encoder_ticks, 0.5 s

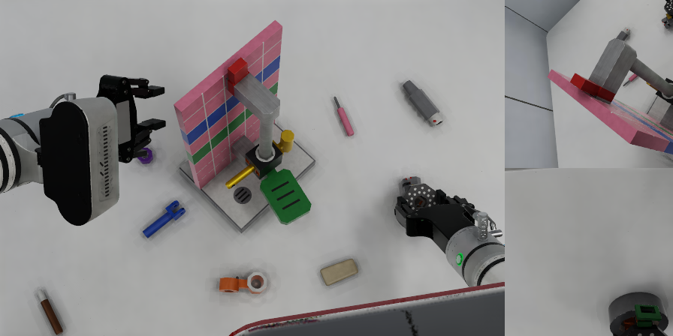R joints -12 107 -138 -95 -27 43 -119, 307 -212 52, 65 2 -76, -3 100 0, 47. L joints -39 -64 145 99 -72 -15 64, 410 118 236, 48 -57 -67, -75 14 -65, 30. Camera 100 55 831, 35 -6 -93, -16 -99 0
1906,3269,477,963,1744,2532,696,47,1608,1325,3698,3176,1225,1878,2771,30

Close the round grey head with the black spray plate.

1905,3272,478,971,1738,2525,701,4,1608,1325,3698,3176,1225,1878,2771,31
